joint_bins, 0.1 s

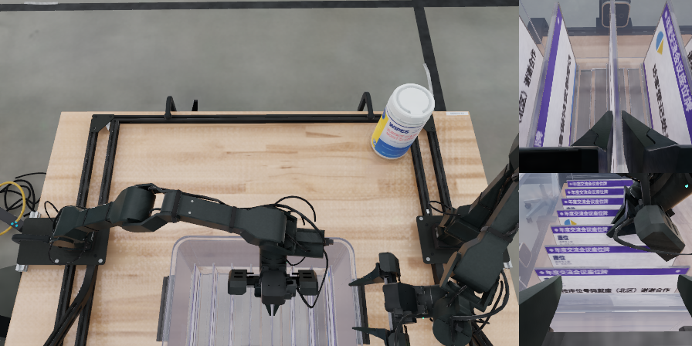R joints 58 72 40 -12 48 36, -189 -179 188, 2 88 -48, 100 -2 0, 79. L joints -8 139 121 -64 44 80, -183 -14 102, -69 1 -72, 1 100 0, 4. Camera -312 16 1037, 44 0 -90, -1 -100 0

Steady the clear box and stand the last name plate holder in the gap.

128 128 128 128 128 128 254 128 128 128 128 128 128 0
